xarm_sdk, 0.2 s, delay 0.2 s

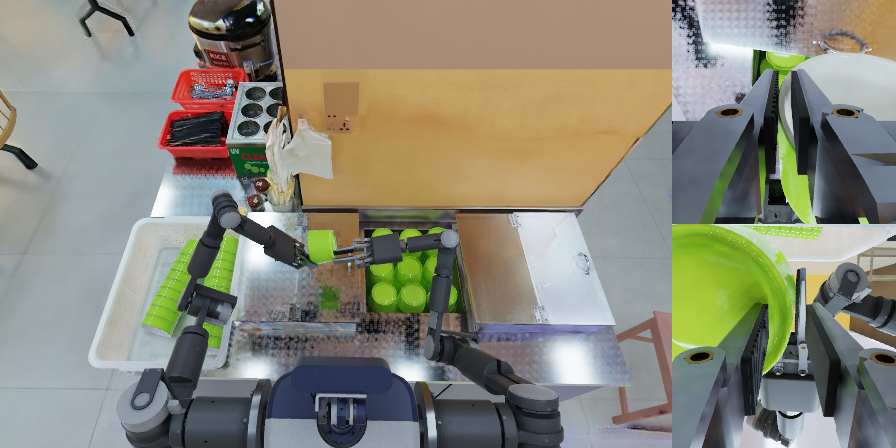R 476 16 323, -7 98 -21, -100 -7 1, 21. L 466 94 300, 5 -56 -83, 99 15 -3, 7. Camera -91 -2 1390, 54 2 -84, 1 -100 -1
right.set_servo_cartesian([476.3, 15.9, 322.9, 176.6, 77.9, -89.4])
right.set_gripper_position(237)
left.set_servo_cartesian([465.6, 94.2, 299.7, -177.8, 34.1, 99.6])
left.set_gripper_position(79)

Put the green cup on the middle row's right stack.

right.set_servo_cartesian([476.1, 17.3, 320.4, 176.0, 77.6, -90.0])
right.set_gripper_position(0)
left.set_servo_cartesian([465.1, 92.5, 301.5, -177.9, 34.3, 98.9])
left.set_gripper_position(0)
